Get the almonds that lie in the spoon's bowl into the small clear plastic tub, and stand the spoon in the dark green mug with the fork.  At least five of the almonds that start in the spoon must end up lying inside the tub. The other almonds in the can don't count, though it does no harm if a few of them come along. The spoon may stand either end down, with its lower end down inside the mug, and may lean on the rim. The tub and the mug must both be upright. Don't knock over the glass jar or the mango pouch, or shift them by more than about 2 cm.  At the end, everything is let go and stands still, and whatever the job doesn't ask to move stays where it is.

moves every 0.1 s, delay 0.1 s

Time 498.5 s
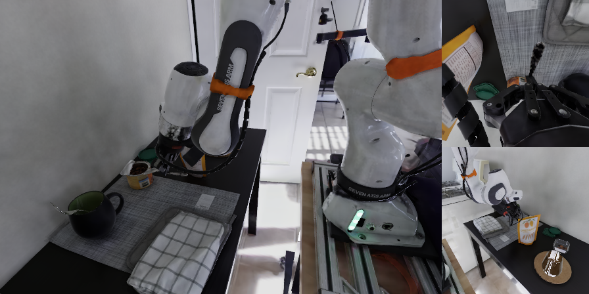C533 R448608388464592518458500409006e541469354

R484480515497484494495
R484486518497482493495
R483488523496481493495
R483491526496481493495
R483494526496481492495
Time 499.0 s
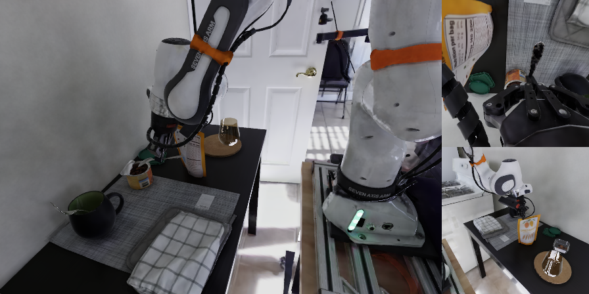C533 R445601394470595507476499403006e547467364

R481497526496482493495
R480501524496483493495
R480506518496488496495
R480510516497490497495
R481513514497492497495
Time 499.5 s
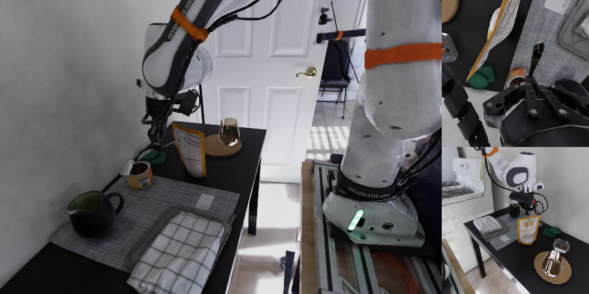C533 R443597402479598498495497400006e546468368

R483513513497492497495
R483512514497493498495
R485510512498495499495
R485512510498497500495
R486513508
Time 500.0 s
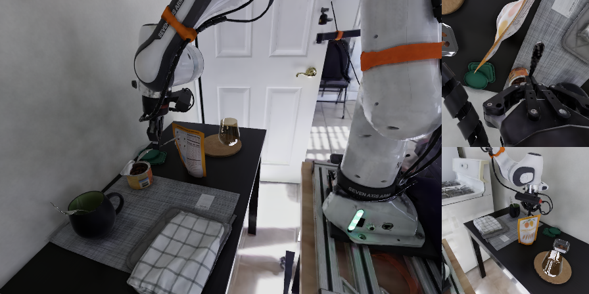C533 R441598406483598495502495400006e543470371

R486515507
R487514507
R488512506
R489510506
R489509505
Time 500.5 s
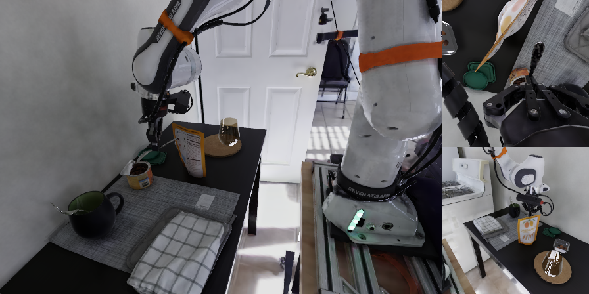C533 R440600407484599495503495400006e541471372

R489508505
R490508505
R491507505
R493506504
R495503502
